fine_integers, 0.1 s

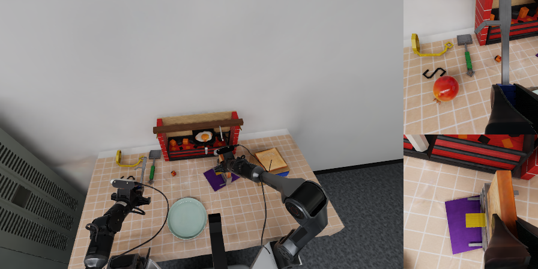R 369 -122 123, 58 11 -81, 24 -97 4, 11. L 241 255 213, 77 -18 -62, -23 -97 -1, 18. Camera -121 14 939, 65 -4 -76, -10 -99 -3
36903,-12210,12298,-29276,-3827,-9681,1059,24129,25497,21334,27226,-3275,13246,1801

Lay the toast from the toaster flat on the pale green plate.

37022,-11996,16801,-29046,-3861,-9937,776,24126,25496,21330,27228,-3277,13242,0
